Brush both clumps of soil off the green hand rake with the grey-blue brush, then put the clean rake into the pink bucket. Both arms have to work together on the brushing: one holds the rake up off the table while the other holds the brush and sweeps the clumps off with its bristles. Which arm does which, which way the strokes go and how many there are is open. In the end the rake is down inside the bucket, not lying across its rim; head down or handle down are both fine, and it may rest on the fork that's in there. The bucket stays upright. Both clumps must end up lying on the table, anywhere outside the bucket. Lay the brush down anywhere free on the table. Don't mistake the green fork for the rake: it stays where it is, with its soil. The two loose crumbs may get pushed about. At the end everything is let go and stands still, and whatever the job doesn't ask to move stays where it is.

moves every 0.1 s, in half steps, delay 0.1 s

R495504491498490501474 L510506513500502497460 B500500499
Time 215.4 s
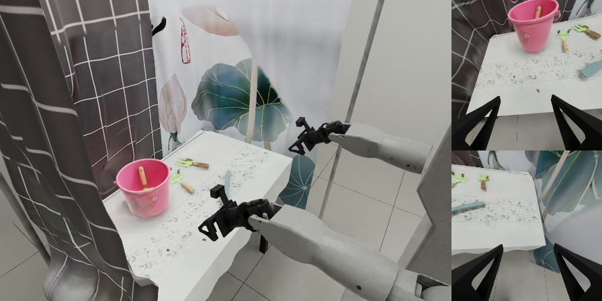C534 R576673518443562554559486579089e691641421 L484672402431560540559516579089e612641319 E500547

R495512481497480500474 L518512524500502497460
R496518475497466500486 L533518540502504496472
R496522472496460501500 L542522551502506493493
R501528469496454501500 L551530559501506492500
R500532464496448498500 L556532566501506492500
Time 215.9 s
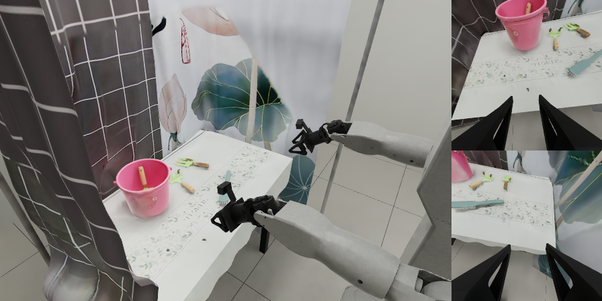C534 R571674512429561535536489593061e698639430 L491675411434562543562513577045e614642322 E500547

R498530461496446498500 L562536573503508490500
R496526468496446501500 L563536575503508490500
R491518472497446502500 L559534573501508492500
R491520472497446502500 L557532577502508493500
R490522467496446501500 L555528574504506492500
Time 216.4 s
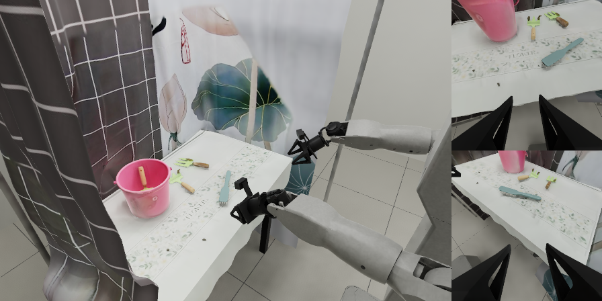C534 R569681498421561492485494599061e705632449 L508685428443567547568507573045e620642329 E500547

R488522469496448501500 L552528571504506492500e497498522
R485518471495448504500 L544522560502506493500e488498514
R484518469495446504500 L534518550501506494500
R483518468495446504500 L512512526500502497500
R481516469495446504500 L515510526
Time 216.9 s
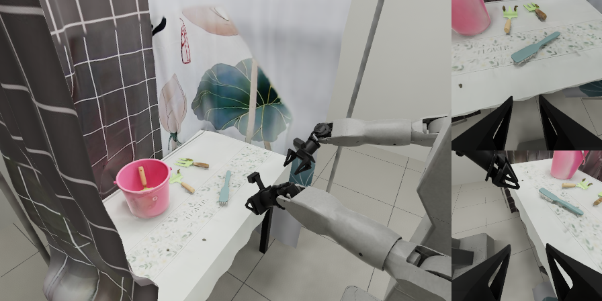C534 R567686486435557450438499578061e694628463 L521692443450570551572501569045e621641335 E500547

R480516470495448504500 L508504517e482500493
R473514462495450504500 L503500510e476502486
R473512462495456504500 L491496502
R477512467497462502500 L479496489
R482510476496470501500 L490496497
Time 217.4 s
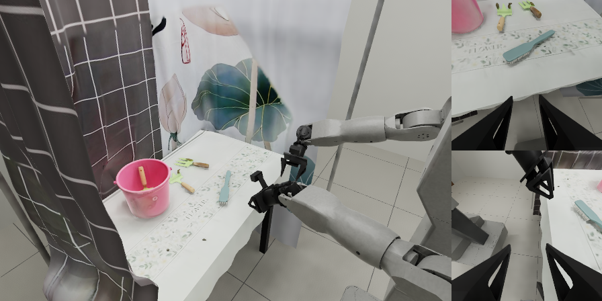C534 R564691477463553424410499543061e673625468 L524693447451570552573500569045e619641335 E500547

R487508480496476501500 L494496502
R491504489498488501500 L496496501e484500489
R495502494e492494506 Le484500489
R500502497e501496507 L496500498
R504504505
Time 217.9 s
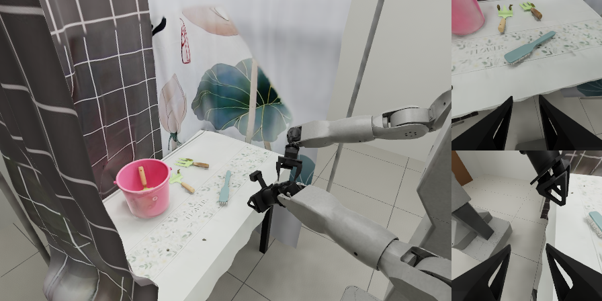C534 R561692473475552418404498529061e663623468 L523693447451569552573500569045e617641334 E500547

R504504505
R503504500
hold
B505501500
B510502500
B514503500
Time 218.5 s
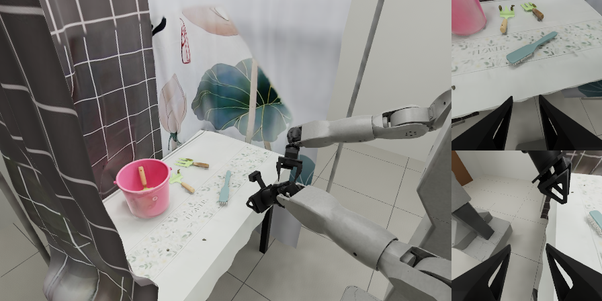C534 R561692473475552419404499529061e662623469 L522693447450569552573500569045e617642334 E500547

B518504500
B519505500
B519505500
B519505500
B519505500
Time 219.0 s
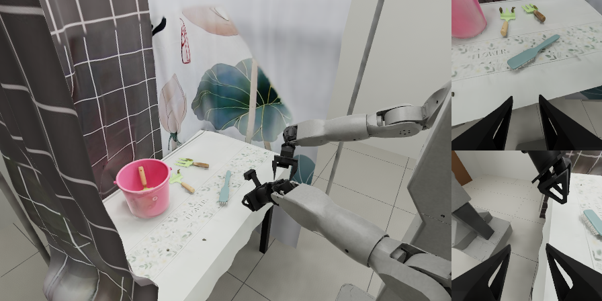C534 R557692476475552419404499529061e658623471 L518693449450569552573500569045e612642336 E500547

B519505500
B520505500
B520505500
B520505500
B520505500
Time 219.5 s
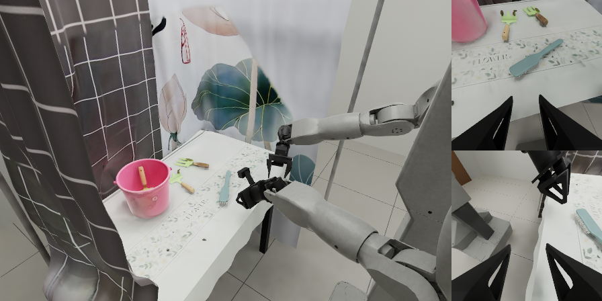C534 R551692479475552419404499529061e653623474 L512693452450569552573500569045e607642339 E500547

B519505500
B519504500
B519504500
B519504500
B519505500
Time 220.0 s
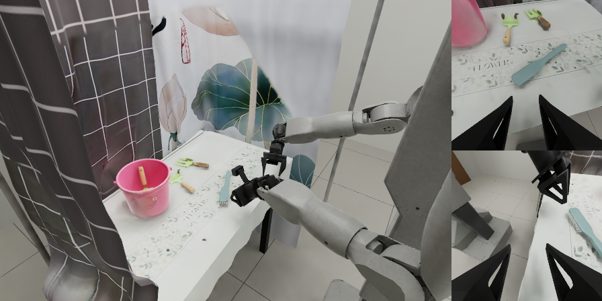C534 R546692482475552419404499529061e647623477 L507693455450569552573500569045e601642342 E500547

B519505500
B519505500
B519505500
B520505500
B520505500
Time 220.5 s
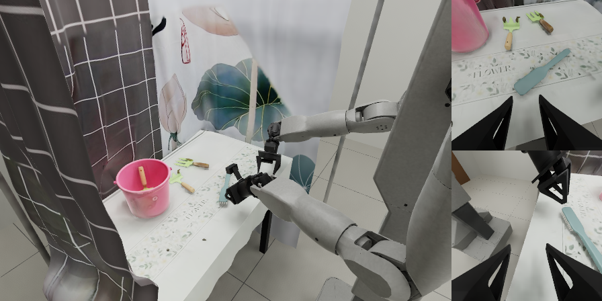C534 R540692484475552419404499529061e642623480 L501693458450569552573500569045e596642345 E500547

B520505500
B519505500
B519505500
B519505500
B519505500
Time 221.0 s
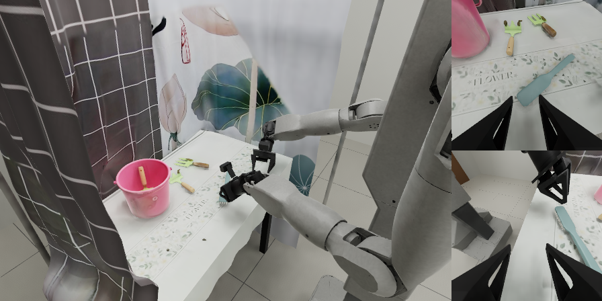C534 R534692487475552419404499529061e636623483 L496693460450569552573500569045e590642348 E500547

B519505500
B519505500
B519505500
B520505500
B520505500
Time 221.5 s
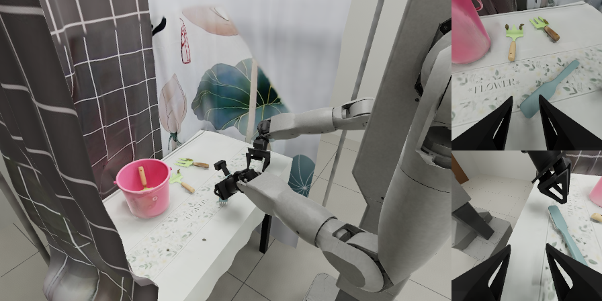C534 R529692490475552419404499529061e630623485 L490693463450569552573500569045e585642351 E500547

B520505500
B519505500
B519505500
B519505500
B519505500
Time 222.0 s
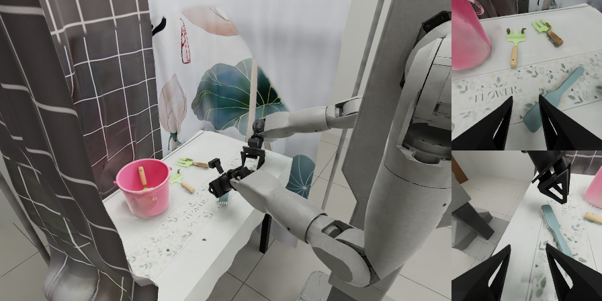C534 R523692493475552419404499529061e625623488 L485693466450569552573500569045e579642353 E500547

B519505500
B519504500
B519504500
B520504500
B520505500
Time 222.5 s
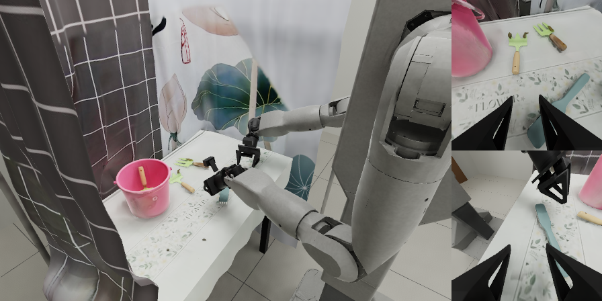C534 R518692496475552419404499529061e619623491 L479693469450569552573500569045e574642356 E500547

B520505500
B520505500
B519505500
B519505500
B519505500
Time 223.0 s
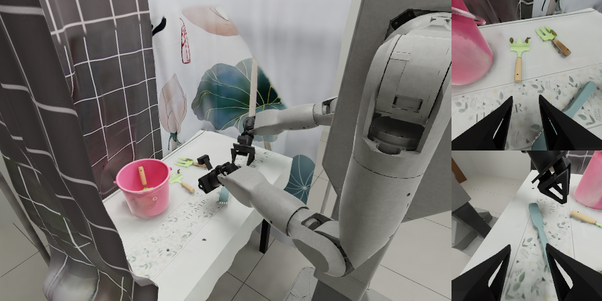C534 R512692499475552419404499529061e614623494 L474693472450569552573500569045e568642359 E500547

B519505500
B519505500
B519505500
B519505500
B519505500
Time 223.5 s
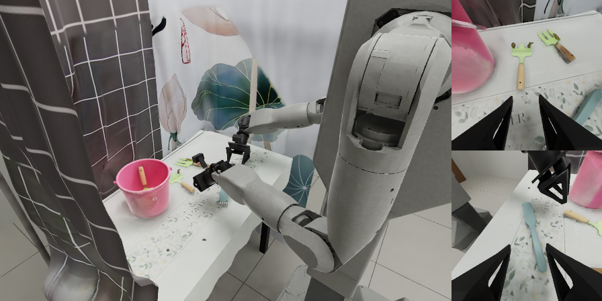C534 R507692501475552419404499529061e609623497 L468693475450569552573500569045e563642362 E500547

B515504500
B510503500
B505502500
hold
hold
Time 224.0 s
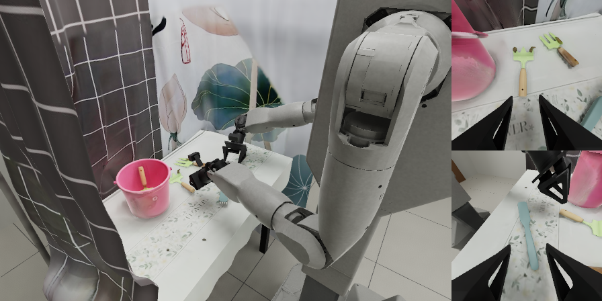C534 R503692503475552419404499529061e605623498 L465693477450569552573500569045e559641364 E500547

hold
R493514488 L488514504
R486526475 L477528510
R482542461 L466542519
R474552447 L463546524
R477550454 L470546521
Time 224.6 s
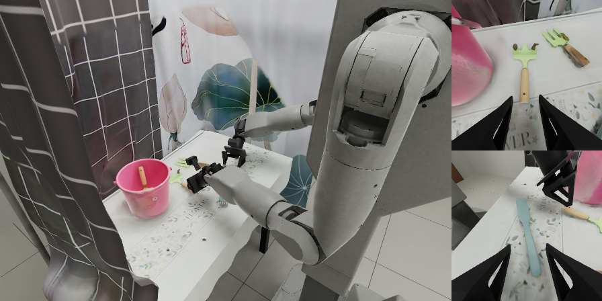C534 R502699500474552419405499530061e602623496 L460700478450569552572501569045e555641367 E500547

R481544466 L479542516e464494518
R487530483 L490530513e470496511
R493520491 L493522508
R496510498500500500460 L490510500500498500460
R497504500500500500460 L492500499500498500460
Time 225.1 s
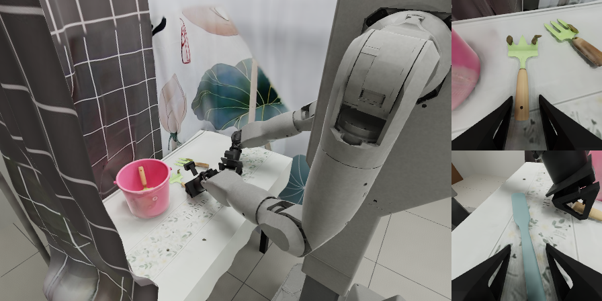C534 R499708493474551418405499530054e594624490 L458709482451570552573500568038e549640371 E500547

R497500500500500500460e497494510 L496498501500500500470
R497498500500498500473e499494511 L498500501500500500479
R499496506500498500483 L497498502500500500479
R498496504500500500484 L498498501500500500479
R500498500500500500484
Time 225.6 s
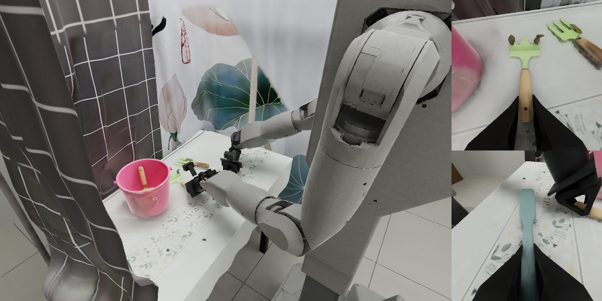C534 R498708492474551418404499530017e593623491 L457709482450570552573500569022e548640371 E500547

R503502498
hold
hold
hold
hold
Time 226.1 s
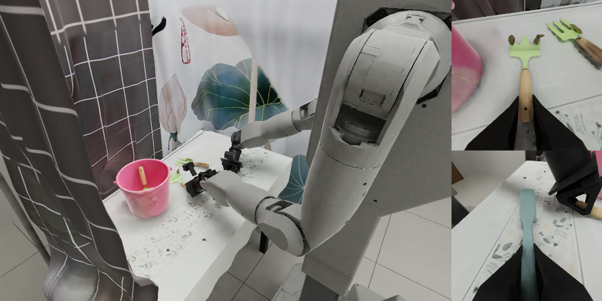C534 R499709493475552418404499529017e594623492 L457709482450570552573500569022e548640371 E500547

R504484499503504500490 L502484499500504500490
R507468499507506502490 L508468497499506498490
R518452501511510504490 L516452488499516496490
R525472503507508502490 L515466491500514497490
R531462501508510501490 L515464483499518496490
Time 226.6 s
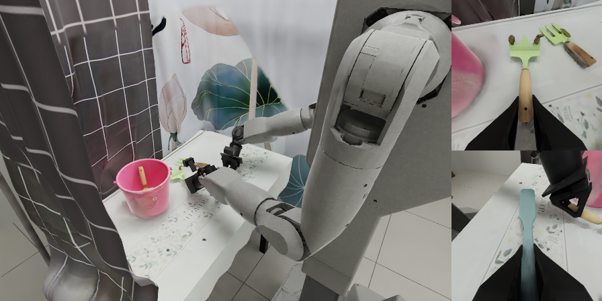C534 R499701492470554422406496534017e605625495 L459702482456571555577499564022e547640367 E500547

R533460500515518503490 L532468473496530488490
R527458492516516508490 L525474480499524493490
R546472494519520505490 L515478471496524495490
R540484497517518502490 L514488482496516495490
R543482490519520505490 L527484482498528494490
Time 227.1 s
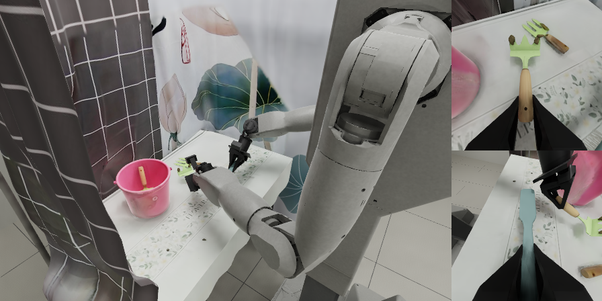C534 R504691492456563436413486547017e628625498 L466697477474575561588494546022e540640355 E500547

R535492496516516505490 L513488487499518496490e459490463
R535480490519520508490 L523484477498528491490e441482450
R532494493515518503490 L507490479498518497490
R540486489519520505490 L513484477498524494490
R534494494515516503490 L510492487499516496490
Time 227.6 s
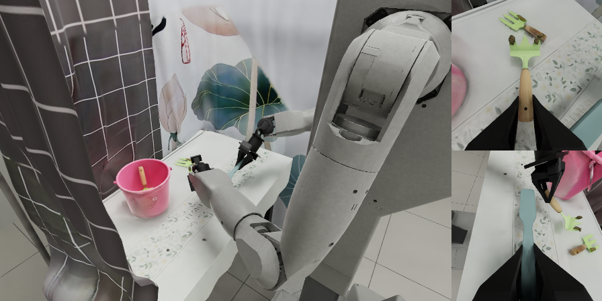C534 R511687491442569456424473559017e646624496 L472695473492577563596488527022e530637345 E500547

R537482489519520508490 L525486486498526494490
R531492494515518503490 L509490485498516497490
R537482489521520507490 L512488486499520496490
R532492493515516503490 L500492490499510498490e465484484
R539484488518520507490 L514490492499516496490
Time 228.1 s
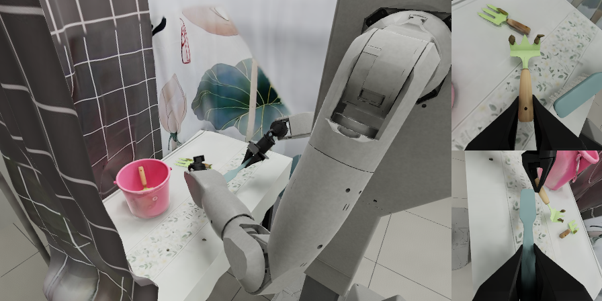C534 R518683491432570479437459566017e660622492 L478693470507578562598482511022e522634340 E500547

R531492491514518505490 L504492492500510497490
R537478489522524508490 L502490493500510497490
R547480489526530508490 L507494492500510497490
R537482486521520507490 L506492498502508499490
R544488479519522505490
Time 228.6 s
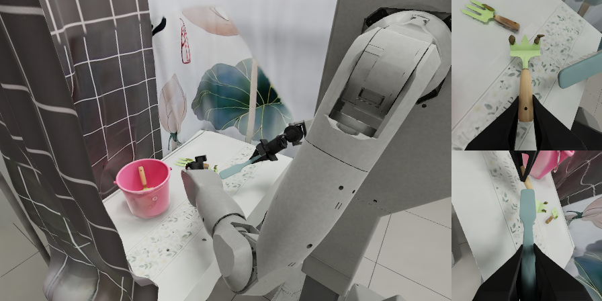C534 R526678490426567508455442568017e673620484 L480692469516578561598479501022e516631338 E500547

R548476493530534510490
R549466488533536513490 Le486492495
R550482469525532509490 Le485492497
R524494482518524507490 L496496501
R497500492512516506490e489526427 L493496501
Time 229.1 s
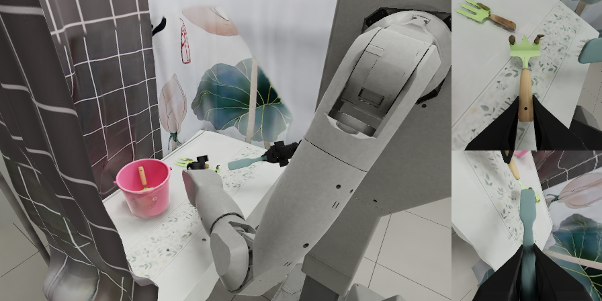C534 R538673489429555543477424560017e682621470 L482692469517578561598479500022e514630337 E500547

R476500508506508505490e477528447
R473504511502504503490
R474508502
R476506508
R479502509e480514478
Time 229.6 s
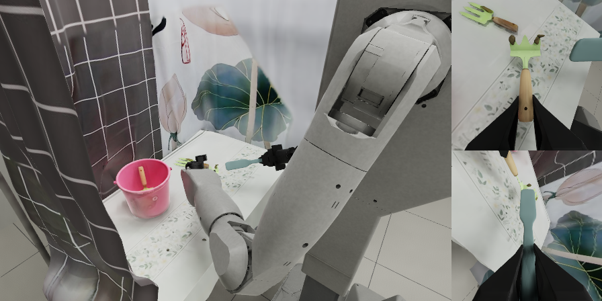C534 R534675490430552549482421559017e678626461 L480691469516578561598479500021e514630337 E500547

R481500505e484514472 Le485492497
R489498499 Le486492495
R498500497 L496498498
L496500498
L504502499
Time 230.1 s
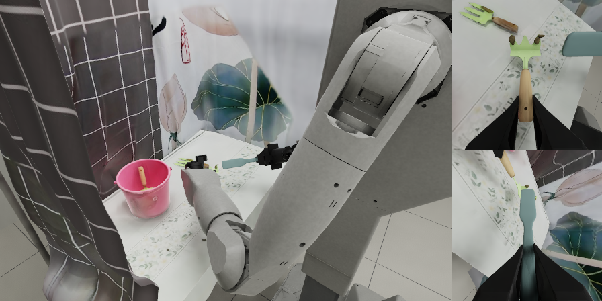C534 R531675491430552549483421559017e675628458 L480691469516578561598479500021e512629337 E500547

L506504501
L503502500
hold
hold
hold
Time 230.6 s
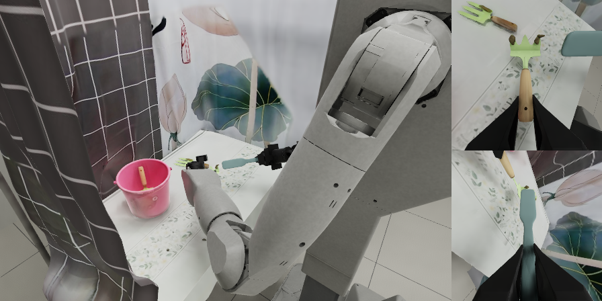C534 R531675491430551549483421558017e675628458 L481692469517578561598479500021e512629337 E500547

hold
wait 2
R492504503502502499490
R486510508502504499490
R477518510500504497490
R465516514500504497490e457524477
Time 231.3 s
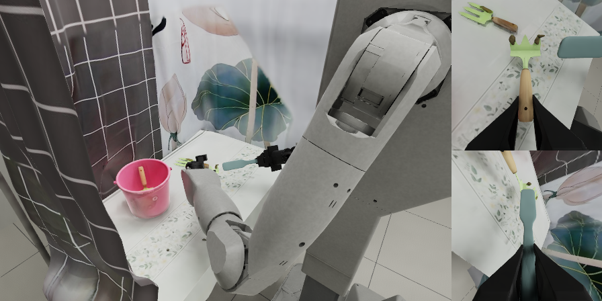C534 R530678492431552550482420558017e674629457 L481691469516578561598479500021e512629337 E500547

R458512515e452526474
R456512509
R455510507
R453508508
R453508508e451520482
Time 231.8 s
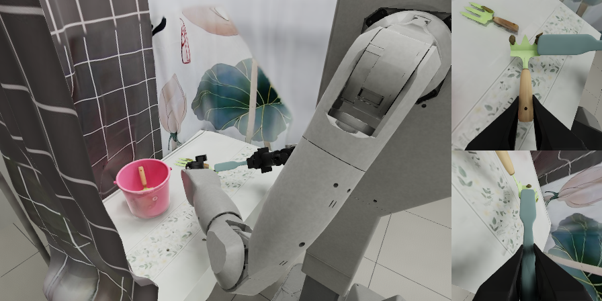C534 R521681494432552551482420558017e664634453 L480692469516578561598480500021e512629337 E500547

R455508504e450520475
R454506500
R454506500
R455502504
R458504505
